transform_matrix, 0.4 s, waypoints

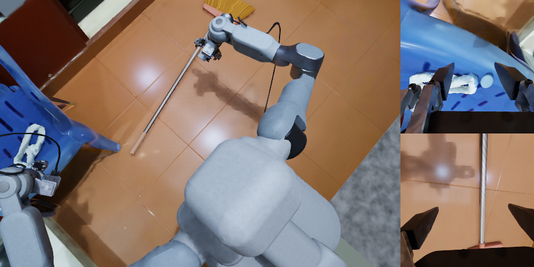R 484 -466 216, 24 1 -97, 95 18 24, 100. L 539 380 494, 31 9 -94, -43 90 -5, 58. Camera 97 23 1435, 11 -13 -99, -76 -65 0
right matrix: -0.174 0.954 0.244 0.484 0.984 0.177 0.008 -0.466 -0.035 0.242 -0.970 0.216; gripper: 0.100
left matrix: -0.846 -0.432 0.314 0.539 -0.425 0.900 0.095 0.380 -0.323 -0.053 -0.945 0.494; gripper: 0.058

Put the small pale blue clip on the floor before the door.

right matrix: -0.173 0.954 0.245 0.484 0.984 0.177 0.008 -0.466 -0.036 0.242 -0.970 0.216; gripper: 0.101
left matrix: -0.839 -0.431 0.333 0.597 -0.412 0.902 0.131 0.450 -0.357 -0.027 -0.934 0.500; gripper: 0.059
